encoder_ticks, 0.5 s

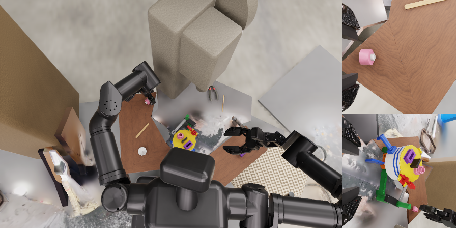R joints 155 -77 -124 -127 -50 -11 41, 281 -200 182, 6 82 -57, 100 -8 0, 54. L joints 82 158 65 -63 -101 -69 22, 532 212 64, 0 -1 -100, 73 68 -1, 55. Camera 20 58 1302, 32 1 -95, 6 -100 1
3814,1167,632,604,1477,1922,2515,54,2983,3845,2791,1332,899,1267,2296,55

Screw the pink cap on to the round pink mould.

3814,1167,632,604,1477,1922,2515,55,3003,3853,2785,1351,891,1282,2297,55
